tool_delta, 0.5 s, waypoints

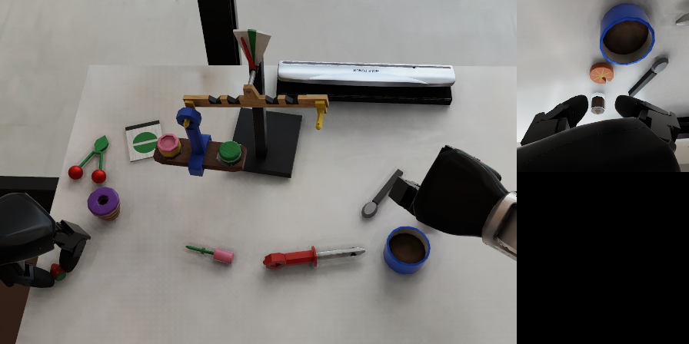R 195 643 330, 14 87 48, -96 0 28, 30, tips -13 59 126, -14 97 123, -48 37 56. L -281 700 265, 22 94 -28, 80 -1 60, 13, tips 20 75 120, 24 96 125, 51 42 48. Camera 708, -3 87 50, 100 4 0

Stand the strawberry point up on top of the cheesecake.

R500500500500500500506t500501500i500499500 L495505471498505503495t500500500i500500500m500500500
